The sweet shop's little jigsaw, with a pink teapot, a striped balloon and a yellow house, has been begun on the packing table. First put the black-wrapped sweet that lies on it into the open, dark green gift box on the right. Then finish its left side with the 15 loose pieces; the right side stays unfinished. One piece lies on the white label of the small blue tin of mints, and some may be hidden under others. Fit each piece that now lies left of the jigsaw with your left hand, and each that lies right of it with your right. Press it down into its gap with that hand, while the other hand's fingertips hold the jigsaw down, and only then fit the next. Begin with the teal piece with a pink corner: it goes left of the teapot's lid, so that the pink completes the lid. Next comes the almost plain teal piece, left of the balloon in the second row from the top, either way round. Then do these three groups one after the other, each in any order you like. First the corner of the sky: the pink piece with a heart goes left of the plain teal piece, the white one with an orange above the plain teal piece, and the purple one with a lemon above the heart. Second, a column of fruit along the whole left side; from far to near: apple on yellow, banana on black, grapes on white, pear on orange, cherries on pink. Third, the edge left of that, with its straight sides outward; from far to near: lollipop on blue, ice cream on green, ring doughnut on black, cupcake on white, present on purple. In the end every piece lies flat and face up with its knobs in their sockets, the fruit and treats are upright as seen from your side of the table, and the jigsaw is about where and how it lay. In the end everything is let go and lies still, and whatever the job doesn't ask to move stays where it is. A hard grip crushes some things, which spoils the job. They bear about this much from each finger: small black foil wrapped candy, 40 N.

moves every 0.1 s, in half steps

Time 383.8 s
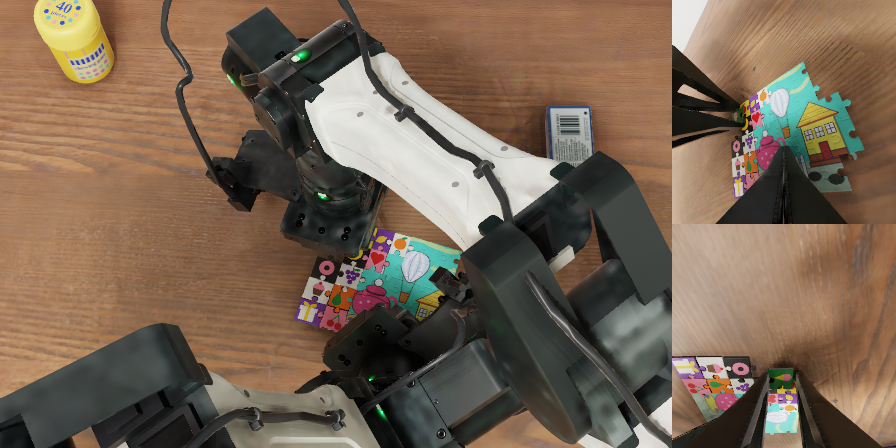C567 R491712338502600499534500594023 L500712320500566575567555451000

R499488502 L487550470476508505500
R501488503 L488550468476508505500
R501490503 L488550468476508505500
R501492503 L487550470476508505500
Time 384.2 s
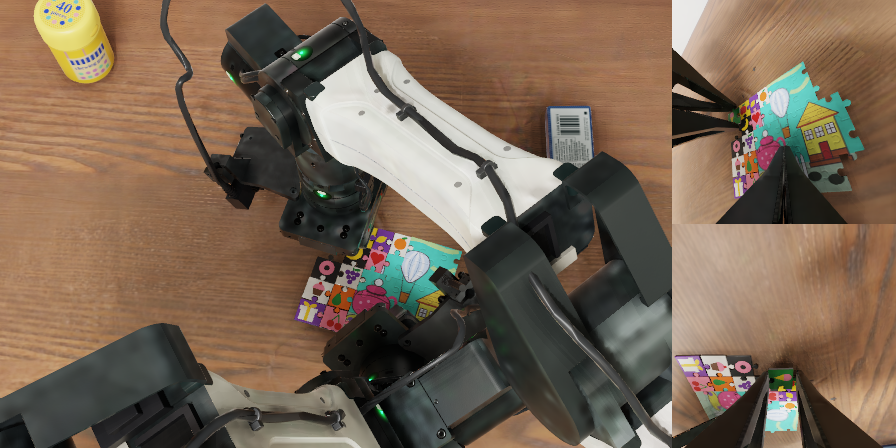C567 R491711338501600499534500594023 L500712320500566575567555451000

R501496503 L487550470476508505500
L488550468476508505500
L488550468476508505500
L488550468476508505500
L487550470476508505500
L487550470476508505500
L488550468476508505500
L488550468476508505500
L487550470476508505500
L487550470476508505500
R486504492500496500500 L488550468476508505500
R474508481500492500500 L488550468476508505500
R476508482500494500500 L488550468476508505500
